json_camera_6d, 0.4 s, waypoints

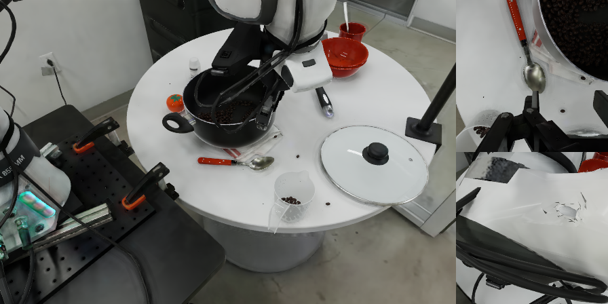R 83 -79 634, -8 49 87, 38 -79 49, 58. Camera 589, -4 -66 -75
{"arm": {"position": [0.083, -0.079, 0.634], "rotation": [-0.922, -0.367, 0.123, 0.379, -0.788, 0.485], "gripper": 0.058}}

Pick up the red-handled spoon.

{"arm": {"position": [0.094, -0.018, 0.678], "rotation": [-0.888, -0.439, 0.136, 0.445, -0.748, 0.493], "gripper": 0.058}}
